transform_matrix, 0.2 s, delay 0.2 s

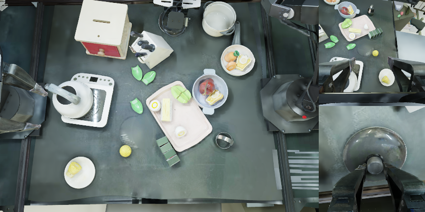R 336 -81 32, 2 1 -100, 11 99 1, 24. L -64 219 321, -15 -67 -73, -98 2 19, 59. Camera -141 -11 708, 20 -1 -98, -2 -100 1
right matrix: -0.994 0.105 0.021 0.336 0.105 0.994 0.009 -0.081 -0.020 0.011 -1.000 0.032; gripper: 0.024
left matrix: 0.113 -0.982 -0.153 -0.064 -0.745 0.018 -0.667 0.219 0.658 0.189 -0.729 0.321; gripper: 0.059

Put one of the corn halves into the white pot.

right matrix: -0.994 0.104 0.023 0.333 0.105 0.994 0.016 -0.077 -0.021 0.019 -1.000 0.032; gripper: 0.038
